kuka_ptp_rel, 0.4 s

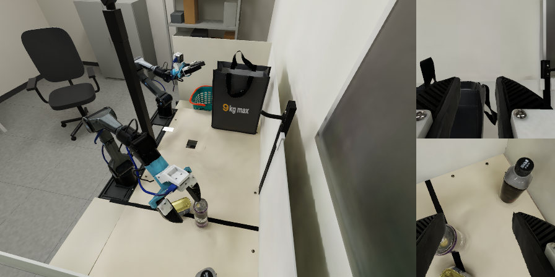R joints -27 84 -79 1 47 -4, 381 -477 249, 60 -31 -74, -43 -90 4, 74. L joints -18 40 -24 -3 -36 5, 267 217 412, 87 -23 44, -25 -97 -1, 35. Camera 500 -743 839, -14 70 -70, 98 20 0

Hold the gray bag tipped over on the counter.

R: PTP_REL {A1 -3.30, A2 7.11, A3 -3.92, A4 0.43, A5 -3.06, A6 0.21}
R: GRIP(72.3)
L: PTP_REL {A1 10.33, A2 -1.65, A3 -0.35, A4 14.62, A5 7.23, A6 -14.26}
L: GRIP(36.0)
